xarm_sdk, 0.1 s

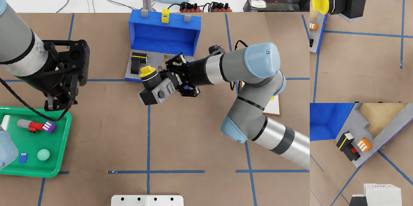R 492 -66 222, 21 66 -72, -65 -45 -60, 61. L 381 186 349, 0 -6 -100, -100 -4 1, 30. Camera 186 -24 821, 35 0 -94, 0 -100 0
right.set_servo_cartesian([492.2, -65.9, 221.8, -140.0, 19.6, -39.6])
right.set_gripper_position(596)
left.set_servo_cartesian([380.8, 185.6, 348.7, 179.7, -3.6, -87.7])
left.set_gripper_position(294)

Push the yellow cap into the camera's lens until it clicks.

right.set_servo_cartesian([554.5, -104.9, 181.3, -162.8, 17.8, -63.3])
right.set_gripper_position(201)
left.set_servo_cartesian([395.9, 273.0, 333.6, 180.1, -0.1, -80.7])
left.set_gripper_position(291)
